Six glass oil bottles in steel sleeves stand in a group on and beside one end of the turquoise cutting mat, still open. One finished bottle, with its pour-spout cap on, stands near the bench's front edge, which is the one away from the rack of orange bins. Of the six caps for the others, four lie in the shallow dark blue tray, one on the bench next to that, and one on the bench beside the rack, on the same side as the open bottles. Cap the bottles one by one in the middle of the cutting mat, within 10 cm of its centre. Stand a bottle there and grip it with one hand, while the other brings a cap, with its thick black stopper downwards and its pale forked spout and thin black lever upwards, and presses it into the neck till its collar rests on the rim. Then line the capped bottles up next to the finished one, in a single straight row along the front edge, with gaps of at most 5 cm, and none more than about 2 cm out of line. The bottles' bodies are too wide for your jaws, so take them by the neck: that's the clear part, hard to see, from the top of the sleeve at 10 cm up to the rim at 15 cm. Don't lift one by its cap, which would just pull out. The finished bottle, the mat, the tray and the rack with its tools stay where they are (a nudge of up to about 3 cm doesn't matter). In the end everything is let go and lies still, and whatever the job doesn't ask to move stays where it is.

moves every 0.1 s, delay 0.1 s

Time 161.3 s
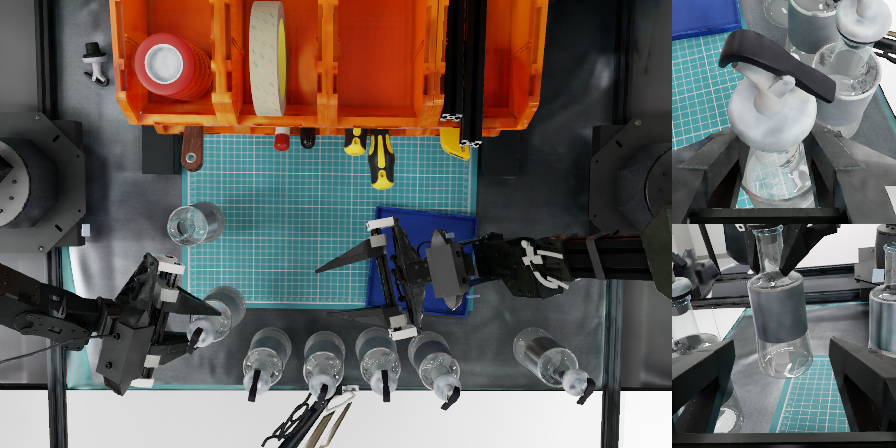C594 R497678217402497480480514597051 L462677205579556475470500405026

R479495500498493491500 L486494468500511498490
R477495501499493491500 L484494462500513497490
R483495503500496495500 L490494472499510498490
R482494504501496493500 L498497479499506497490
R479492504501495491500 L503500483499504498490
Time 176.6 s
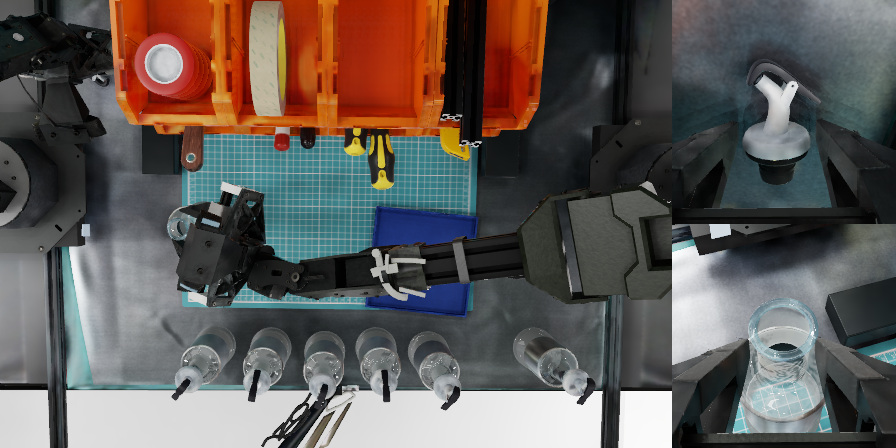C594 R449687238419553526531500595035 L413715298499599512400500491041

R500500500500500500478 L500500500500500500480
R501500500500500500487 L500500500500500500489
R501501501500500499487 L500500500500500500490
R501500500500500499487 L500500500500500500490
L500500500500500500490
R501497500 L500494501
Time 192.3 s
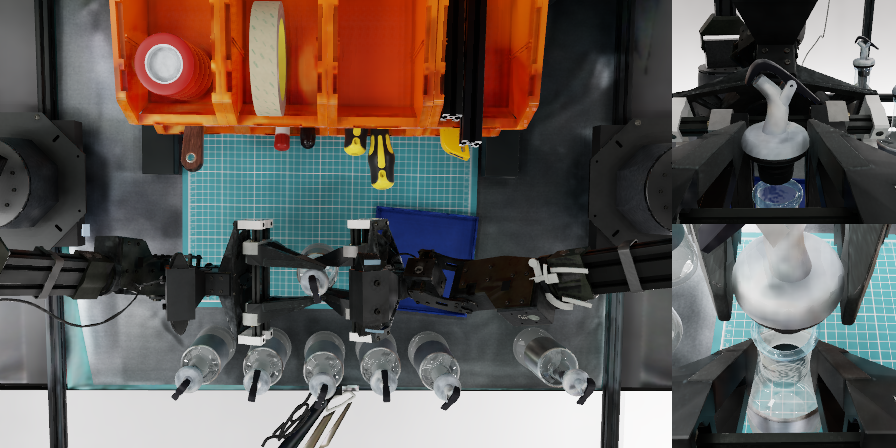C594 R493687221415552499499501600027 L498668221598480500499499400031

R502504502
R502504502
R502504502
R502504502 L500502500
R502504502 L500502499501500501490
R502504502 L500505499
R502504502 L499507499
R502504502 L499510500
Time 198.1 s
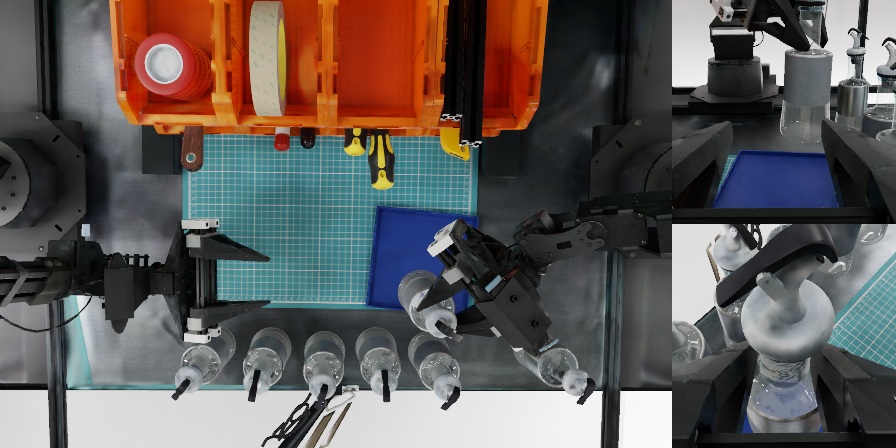C594 R530666211438555444433499574027 L481670221598479500500499400047

R535501488498483501490
R529500489498486501490
R529502487498485501490
R533504485498482501490
R526501487498486500490
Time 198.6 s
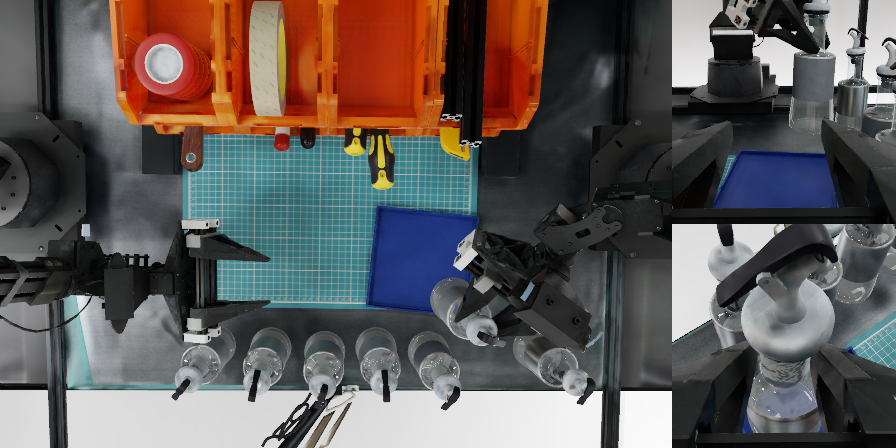C594 R543669207452555432418498557027 L481670221598479500500499400047

R524502485498485500490
R526504482498482501490
R529507476498478500490
R529509473498477499490
R526510468498476498490
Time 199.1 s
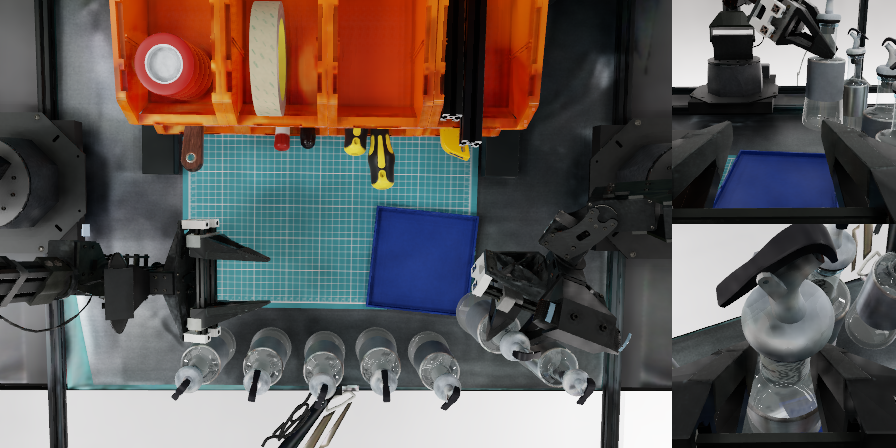C594 R553673201470555422406498534027 L481670221598479500500499400047

R521508467498477499490
R513502475498484500490
R508500477498487500490
R506501477498488500490
R506501477498488500490
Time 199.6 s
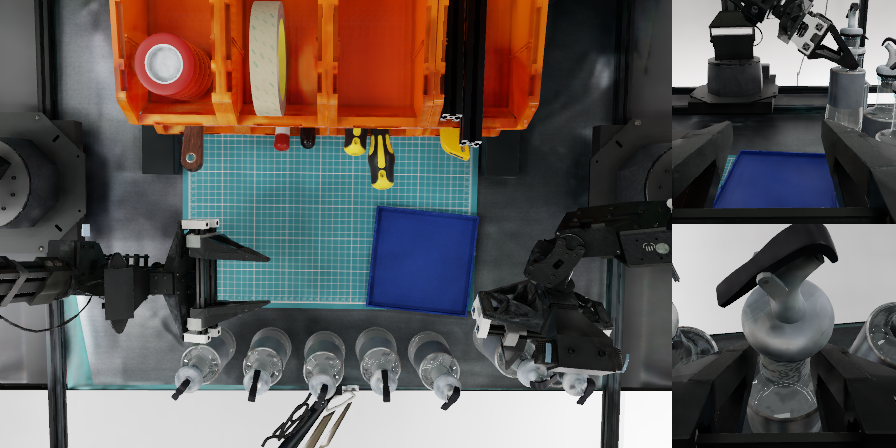C594 R560678191493555417400499508027 L481670221598479500500499400047

R506499480497491500490
R503499487497495500490
R500500491497497500490
R499501492
R498501492
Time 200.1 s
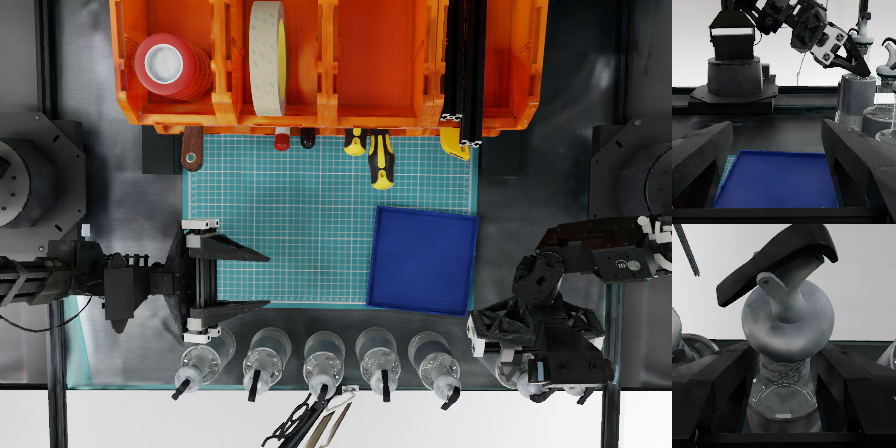C594 R561681187501555416400500499027 L481670221598479500500499400047

R498501493
R498501493
R498501493
R499499494
R500496494
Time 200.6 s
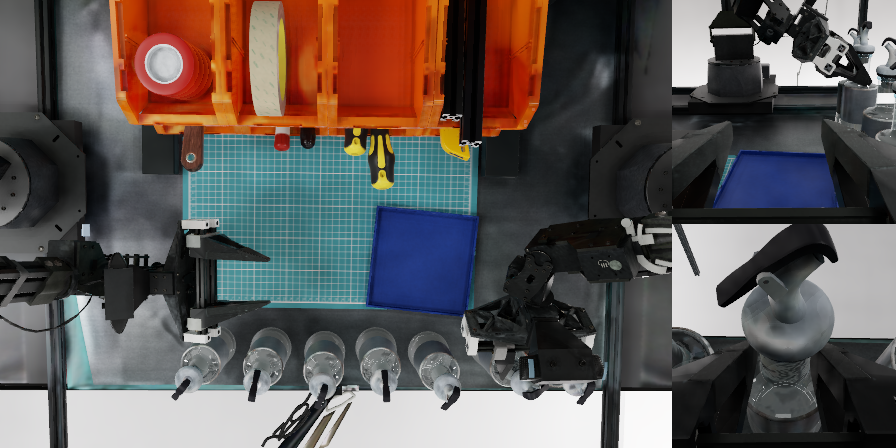C594 R560684187501555416400500499027 L481670221598479500500499400047

R500494494
R500494494
R501494494
R501495494
R501495495
R501496497
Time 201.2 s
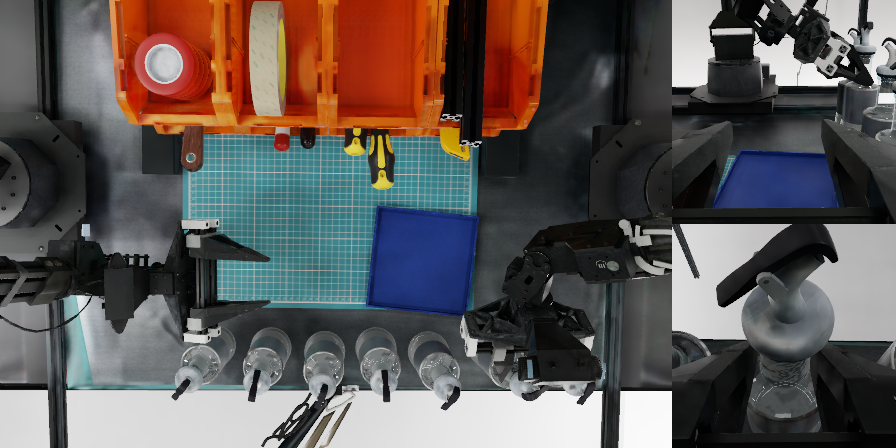C594 R560684186501554416400500499027 L481670221598479500500499400047

R500497498
R500498499
hold
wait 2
R498505499
R497511498
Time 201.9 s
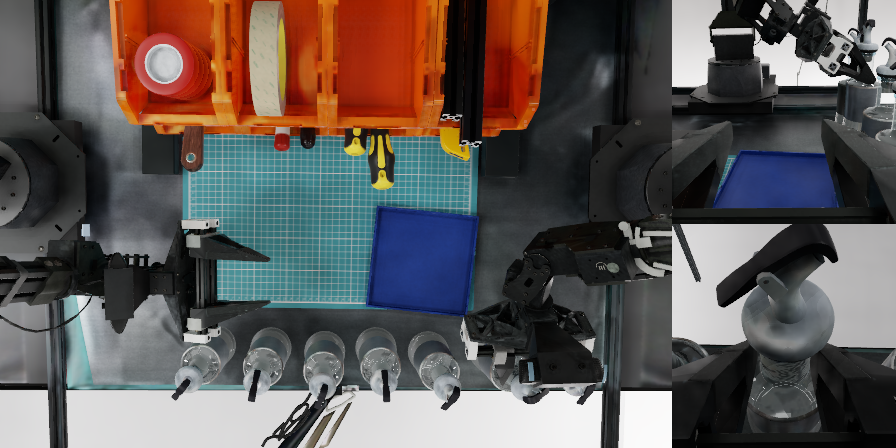C594 R560683185501553415400500498027 L481670221598479500500499400047

R496516499
R496516500
R498512500501500500530
R499508501501501500530
R500505501501500500521
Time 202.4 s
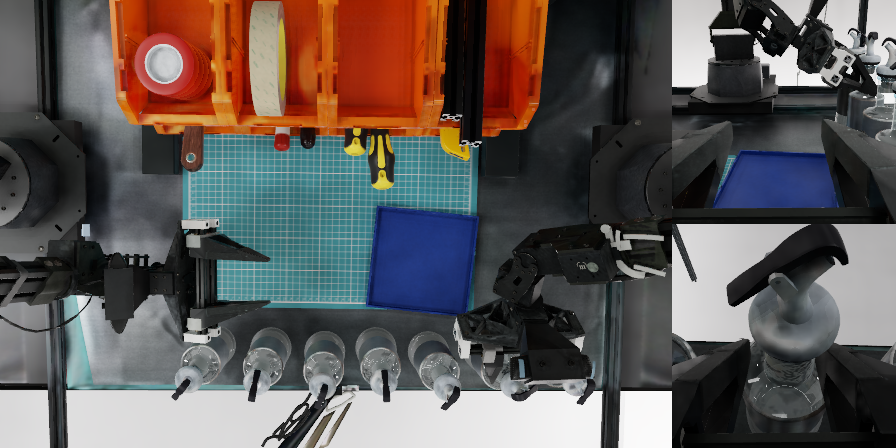C594 R559687185501552415400499498043 L481670221598479500500499400047

R501505501
R502505501
R502505502
R501499509
R501493517
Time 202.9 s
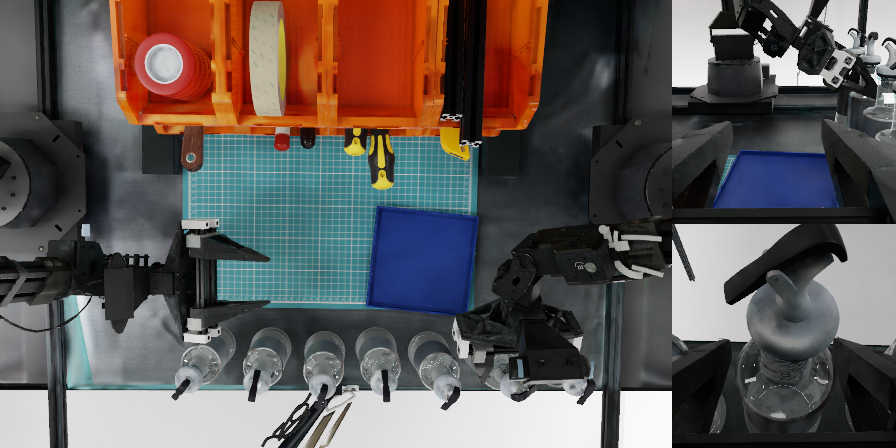C594 R559688185501553415400499498055 L481670221598479500500499400047

R499485526
R498480531
R499470537
R499460542
R498470530
